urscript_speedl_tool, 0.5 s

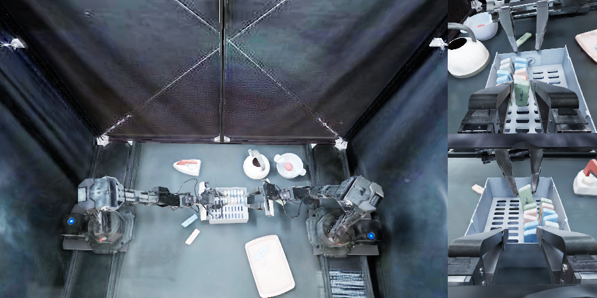R 109 1161 320, -93 38 -4, -4 1 100, 33. L 17 1157 319, 89 43 13, 7 15 -99, 19. Camera 1252, 1 90 44, 100 -1 0

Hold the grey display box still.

speedl(in_tool([0.000, 0.000, -0.001, 0.01, 0.00, 0.01]), a=5) # right
rq_move(116) # right
speedl(in_tool([0.006, -0.003, -0.002, 0.00, 0.01, 0.00]), a=5) # left
rq_move(255) # left
